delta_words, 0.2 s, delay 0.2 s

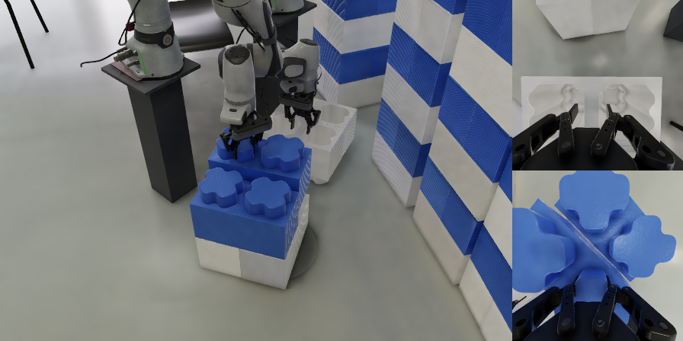R -75 981 1182, -1 100 2, -90 0 -44, 55. L 129 1148 1517, -8 99 -12, -88 -1 48, 63. Camera 1353, -2 67 75, 100 4 0

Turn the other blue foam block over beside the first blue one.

R left 1 down 16 near 8 tipnear 1 close 40 L right 2 down 10 away 1 tipright 1 open 1
